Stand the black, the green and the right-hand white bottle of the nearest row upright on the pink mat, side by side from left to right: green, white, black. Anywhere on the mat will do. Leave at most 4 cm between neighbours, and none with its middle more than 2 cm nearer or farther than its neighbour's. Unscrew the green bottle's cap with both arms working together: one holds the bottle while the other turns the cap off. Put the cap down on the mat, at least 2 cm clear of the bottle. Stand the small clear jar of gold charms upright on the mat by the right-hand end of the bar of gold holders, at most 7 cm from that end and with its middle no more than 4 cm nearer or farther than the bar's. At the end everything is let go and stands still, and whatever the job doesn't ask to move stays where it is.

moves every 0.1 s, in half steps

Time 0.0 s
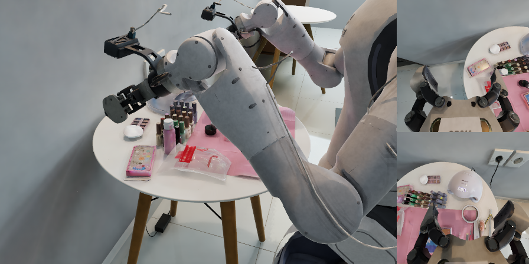C531 R503593533418555517519498598127e614605531 L458587416428557540547498588126e549595348

R498506486500500500460
R497512471500502500460
R493520446499500498460
R491526431497500497460e489496499
R490526430499500498460e490492503
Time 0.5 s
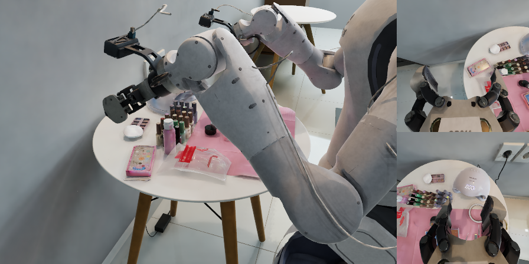C531 R501597523419556518522499598061e612606529 L458587416428557540547498588126e549595348

R489524435502500499460
R490524430500502497470
R489526423500500497484
R491516450500498500495e486494499
R494518453499500498500e484492500
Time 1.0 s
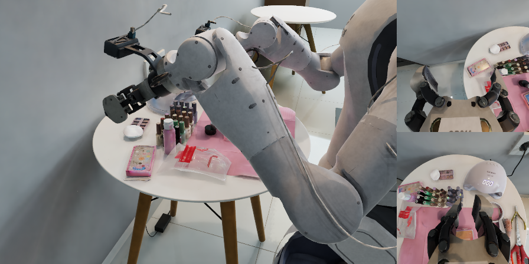C531 R499603509420557520523499597024e608606526 L458587416428557540547498588126e549595348

R490520448
R489526425499500498500
R494518453
R494518453499500498500
R492520444
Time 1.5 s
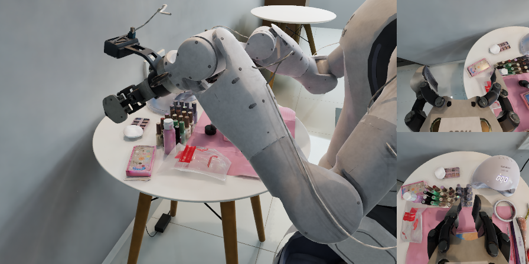C531 R497608496421557522526499597024e603607520 L458587416428557540547498588126e549595348

R490528424499500496500
R494518453e485516455
R492516451e490522445
R493526443496504498500
R492530433
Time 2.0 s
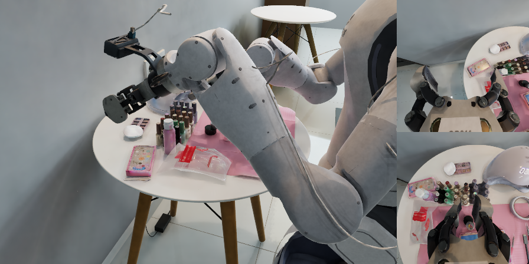C531 R495613482422558523527499596024e598611508 L458587416428557540547498588126e549595348

R495522451e497520442
R496516461e505522435
R497520463497502497500
R497518466
R497514471e507512447
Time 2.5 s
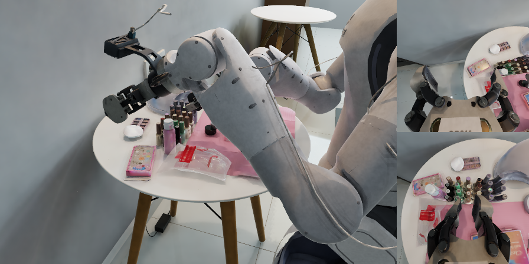C531 R493616473422559523528499596024e598614497 L458587416428557540547498588126e549595348

R498510476e512516440
R502514480495502497500
R500510487
R498506489e509506458
R498506486e514508449
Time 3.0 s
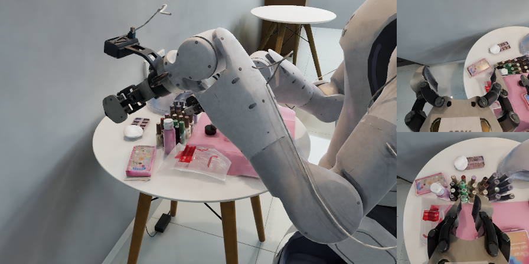C531 R493617468423559523528499596024e600616487 L458587416428557540547498588126e549595348

R500512482
R501508492
hold
Re506502482
Re504502483
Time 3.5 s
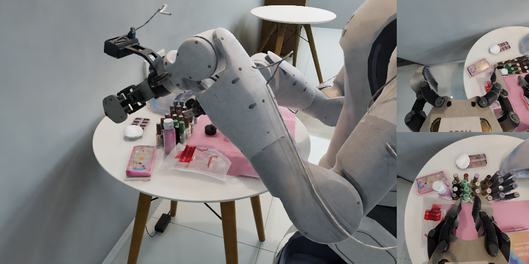C531 R493618467423560523528499596024e601617482 L458587416428557540547498588126e549595348

hold
hold
hold
hold
R496506501
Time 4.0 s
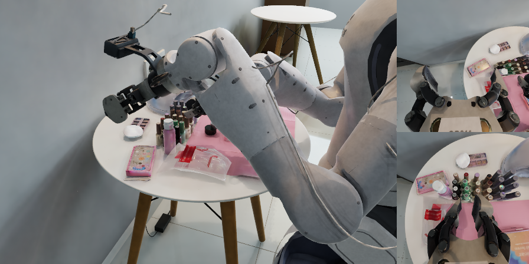C531 R493619467423560523528500596024e601617481 L458587416428557540547498588126e549595348

R492512499
R489522502
R489524502e505502485
R491524502e504502483
R494520500
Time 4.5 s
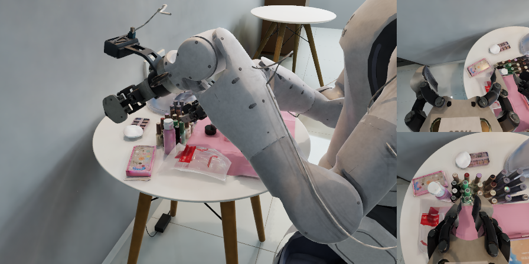C531 R490623467423560523528500596024e602617480 L458587416428557540547498588126e549595348

R496516501
R496514501
R497516500
R497516500
R497518500
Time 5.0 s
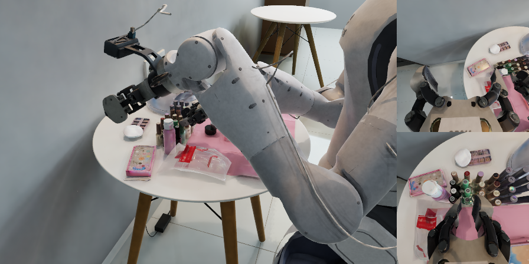C531 R489626467423560523528500596024e603617479 L458587416428557540547498588126e549595348

R498512501
R500506500
hold
hold
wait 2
R500500500500502500476 L511506504501504502460
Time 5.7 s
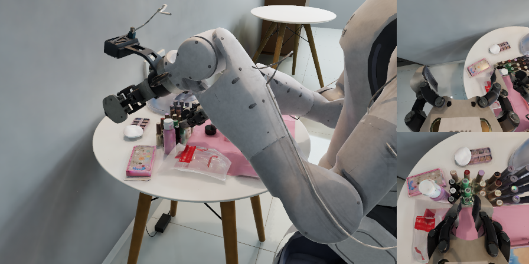C531 R489628468423560523529500596018e603618479 L458587416428556540548498588120e550595347

R500500500500502500476 L522510507501506502460
R500500500500500500488 L543524513501512502460
R500500500500500500488 L557528520504518505460e540510458
R500500500500500500488 L546526513503512503460e533502461
R503490500 L546528511500512503474
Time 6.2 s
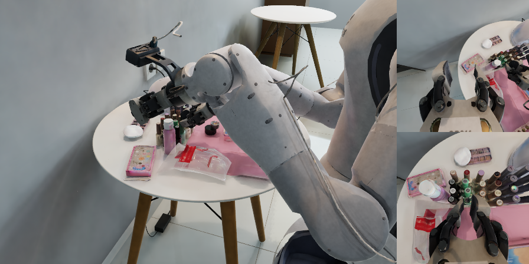C531 R489628468424560523529500596013e603617479 L468592420431553549557497582049e557598341

R503480500 L557530520503518503489
R502478499 L553532515501516502500
R508462493501494502490 L551530514503514503500
R516446488501486502490 L560530517505516503500
R513446494501488504490 L553530515503514500500
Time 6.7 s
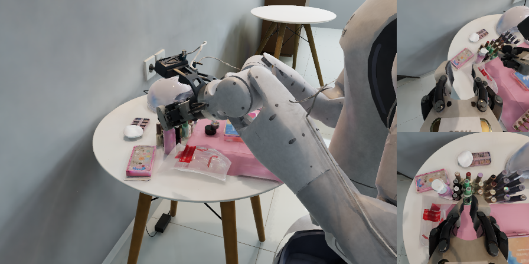C531 R492620466423560519524500597013e602617481 L482599425438549561568497573042e568600335

R518464493500482503490 L551530514503514500500
R524478488500474500490 L558530519505518503500
R522484495501480502490 L554530514501516502500
R522490495501480502490e522510510 L554530514501514502500
R525496489500474500490e525510513 L559530520505516503500
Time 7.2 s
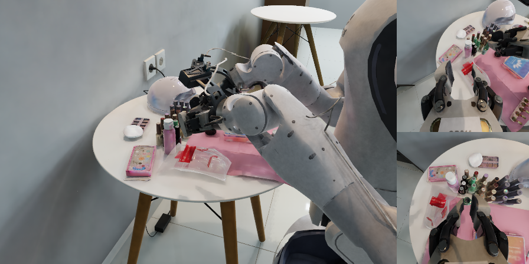C531 R497615463420560502502499600013e606619485 L495605429445545571578497563042e578600330

R522496495500478500490 L554532517503516500500
R520496499501480502490 L554532517503516500500
R523496493500474500490 L559532520504516502500
R520498496500480500490 L554534517503514500500
R521496497501480502490 L549534521503514500500
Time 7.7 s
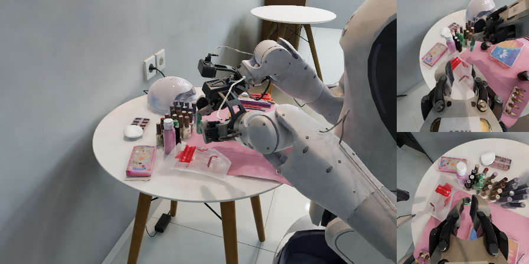C531 R503615461422560485481500598013e610620491 L508612434455541579586496551042e586599326

R526496488500472500490 L550536528504516502500
R519496497500480500490 L539532521504512499500
R516496500501482502490e507496539 L525532523504508499500
R519498494501480502490e508494546 L518530527504508502500
R516496497501482502490 L516528528504508502500
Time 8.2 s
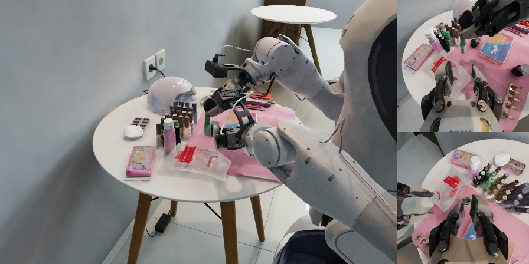C531 R508614459427560469461500592013e612620499 L515620441462537585590496543042e589600327

R512496495501486502490 L510516521
R508496501501490502490 L504514517503502500500
R509496498500488500490e498490538 L499510517
R507496499500490500490e498486544 L496512514
R506496500503492503490 L496508514503502500500
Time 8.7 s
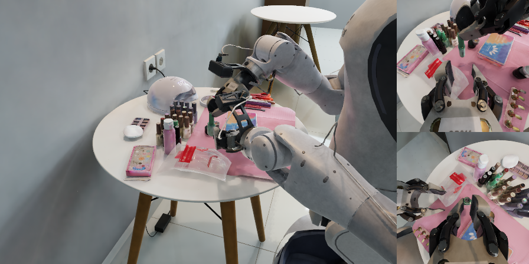C531 R511614458430560461451500587013e613618506 L515623445463535586591495541042e588602330

R507498496501490502490 L496508514
R509498495500490500490 L496508514
R506498500501492502490e497486537 L496506514501502502500
R503498503e497484539 L499504508
R501498504 L500502503
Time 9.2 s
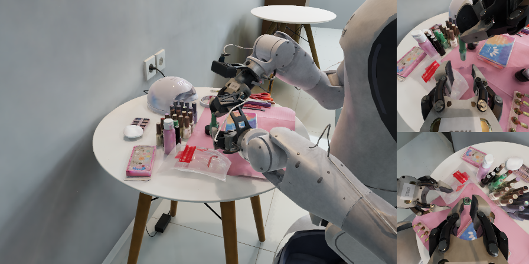C531 R513614458433560457446500584013e613616512 L515625447464534587591495540042e587603332

hold
hold
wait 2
L498500507
L495500512
L490500522
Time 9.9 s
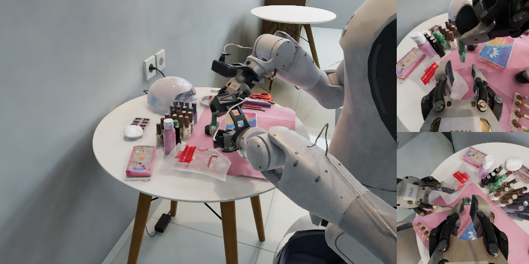C531 R513614457433560457445499584013e613616512 L514625449464534587592495540042e586604333

L488502526
L490500525
L490500519
L492500515
L492500512
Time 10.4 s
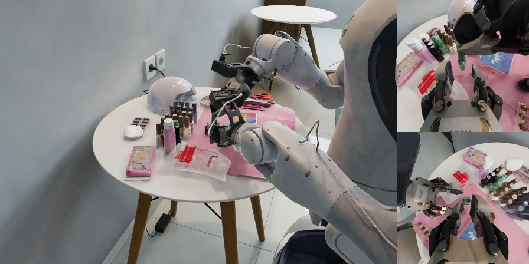C531 R513613457433560457445499584013e613616512 L512624455464533587592495540042e583606338

L493502514
L493502514
L493502514
L495500507
hold
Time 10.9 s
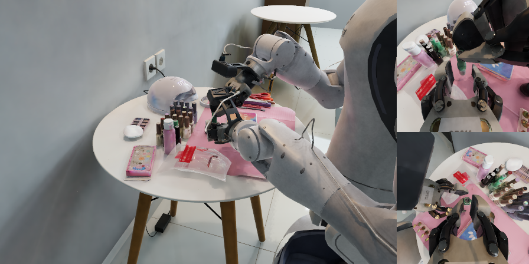C531 R513613457433560457445499584013e613616512 L511624457464533587592495540042e582608341

hold
hold
L499500498500498500460
L499500498500498500460
L501500502500500500472
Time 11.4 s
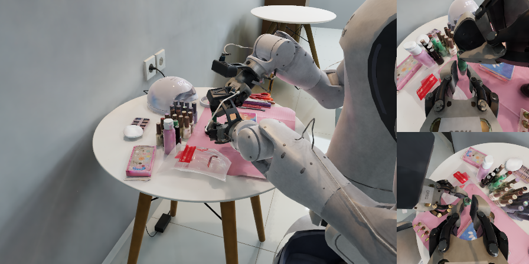C531 R513613457433560457445499584013e613616512 L510624457463533587591496540019e582607341

L501502502500500500482
L500502500500500500482
L502500499500500500482
R500500500500492500490 L503500500500508500490
R502500499500482500490 L503500500500516500490
R497498500500474500490 L498498501500524500490
R497496500498470501490e480470544 L497498500500528500490
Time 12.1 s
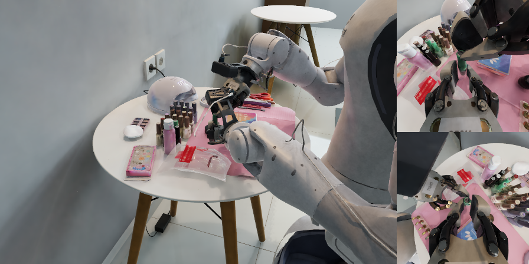C531 R513614457440560447433500575013e611614515 L511625457475534591596495528018e577606339

R496494501498468501490e478464548 L496496501501530502490
R497496500501466502490 L497498500501530502490
R496498501500468500490 L497498500500530500490
R497498500500468500490 L497500500498530501490
R496498501500468500490e467462529 L496500501500528503490
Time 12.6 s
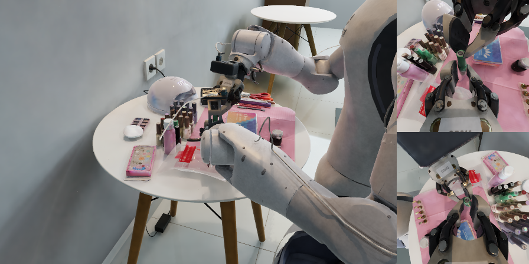C531 R513614458460560431414500551013e604607523 L511625458501533594600496500018e565602340

R496498501500468500490e464454531 L496500501500528500490
R496498501501466502490 L498500501500530500490e437468509
R496496501500468500490 L496498501500530500490e434462509
R497498500500472500490 L497500500498528501490
R496500501500474500490e464450520 L496498501498524501490
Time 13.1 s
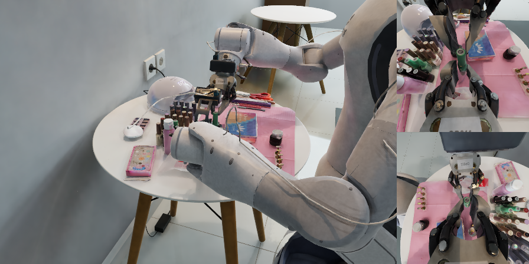C531 R513613458481559422403500523013e596598527 L511625458526533591596495474018e553596343

R496492501500486500490e475450526 L497498503500514500490e459468504
R497484503 L497496503e471470491
R500474500
R500468500
R497472503e492468518 L497496500
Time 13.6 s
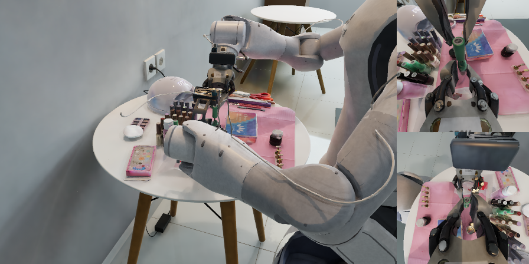C531 R512607458484559421402500519013e593590531 L511625458530533589595495470018e547591343

R498484501e494470518 L496496498e480470486
R501490504 L496496498e474464485
R501488502 L500504497
R498484501
R498486501
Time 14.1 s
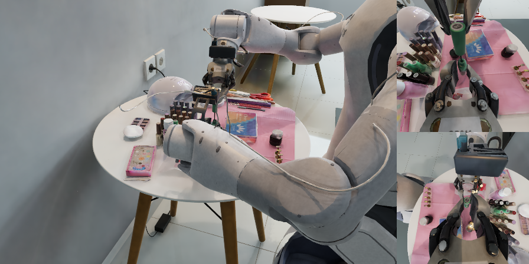C531 R512603458484559421402500519013e592585533 L511625458530533589595495470018e545588342

R500486500 Le480466489
R500488500e496478511 Le475462487
R500494503e498480510 L499504496
R500500506
hold
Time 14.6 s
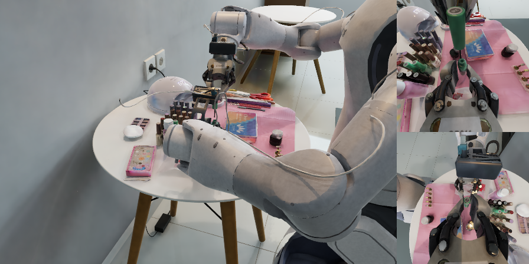C531 R512601458484559421402499519013e591583535 L511625458530534589595495470018e542584341

hold
hold
hold
hold
hold
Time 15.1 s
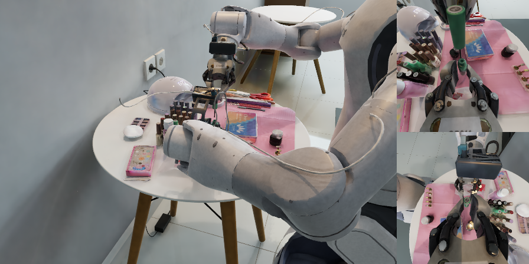C531 R512601458484559421402499519013e591583535 L511625458530533589595495470018e542583341

hold
R501506507506500498490 L508502493500498500490
R502512514511500498490 L515502487498494501490
R499520530523502496490 L536508469497492500490
R502528543532504494490 L550510457497490500490
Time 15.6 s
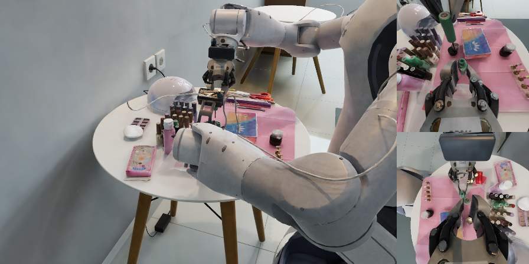C531 R512605463485569430402500520013e590580535 L514625454524534591597496476018e545581334

R502528548533504493490e492450518 L558514451497488500490e536470432
R502530548535504491490e490444516 L562512452497488500490e536466435
R500520534525504495490 L546510468496494498490
R502520530523504496490 L546510468497494497490
R504530541530504492490 L549510458497488500490
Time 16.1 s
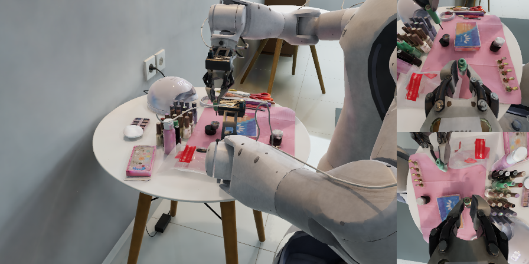C531 R513611474488586451403500524013e588570537 L525628443514537592599496487018e553575321

R502520527522502495490e491454505 L541510468497494500490
R501520528522502495490e487446503 L543510471499494498490
R503530553535504491490 L547514462498490501490
R503534556538504489490 L548534464496492498490
R502532548536504490490 L536542477
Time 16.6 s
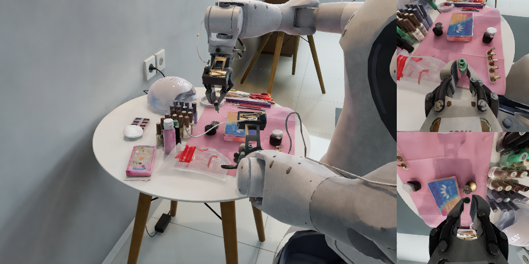C531 R514618484494597476404501527013e584562536 L535632435507538592600496494018e560569313

R502532548536504490490e476456481 L519540489
R502534548536504490490e472452477 L507538496
R501534557539504490490 L503520500
R504536554536504487490 L503508500
R502522527522502492490
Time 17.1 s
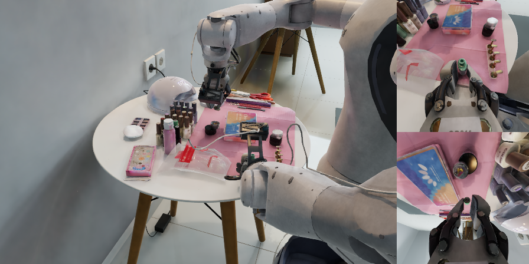C531 R515626496504600507405501531013e578555530 L536638434507539592600495494018e560571314

R500520524519502494490e481470474
R501524526519502494490e478472471 L504502502
R502524530522502495490 L504502502
R500520521516502494490
R499520508507500496490
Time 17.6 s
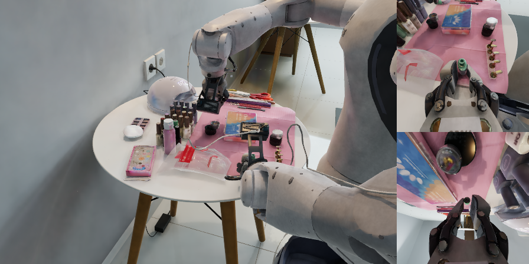C531 R515631501508597521406501533013e574551524 L536638434507538592600495494018e560572314

R500522500504500499490e489480481
R500520497e489472478
R500510506
R500512506
R499514498502500499490e490486479
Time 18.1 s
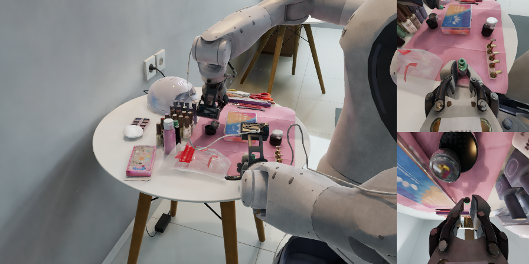C531 R515636501509597522406501533013e572548521 L536638434507538592600495494018e560572314

R500514497e489478475
R498504504
R498500504
hold
hold
